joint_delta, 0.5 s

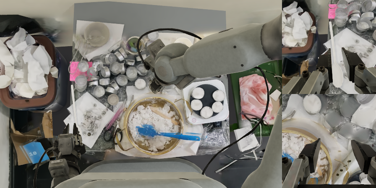R joints -139 -72 66 108 142 -22 31, 341 -71 92, 0 0 -100, 61 -79 0, 51. L joints 126 -70 -17 -131 -17 11 -28, 207 214 100, 71 8 -70, 12 -99 0, 16. Camera 137 -1 1196, 15 0 -99, -1 -100 0

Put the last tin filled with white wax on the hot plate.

R401399550365466448492501 L500500500500500500500501
